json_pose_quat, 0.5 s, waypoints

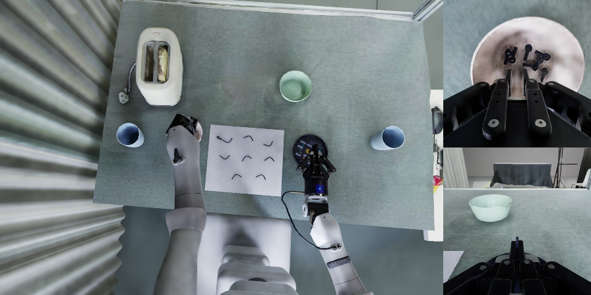R 467 -178 60, 99 -2 -17, -2 -100 0, 4. L 481 260 18, 4 -4 -100, 91 -41 6, 18. Camera 298 130 1049, 15 1 -99, 6 -100 0
{"right": {"position": [0.467, -0.178, 0.060], "rotation": [0.006, 0.765, -0.005, 0.644], "gripper": 0.004}, "left": {"position": [0.481, 0.260, 0.018], "rotation": [0.029, 0.840, 0.542, 0.006], "gripper": 0.018}}

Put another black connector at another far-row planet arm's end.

{"right": {"rotation": [0.007, 0.764, -0.005, 0.645], "gripper": 0.000}, "left": {"position": [0.470, 0.261, 0.016], "rotation": [0.027, 0.840, 0.541, 0.003]}}
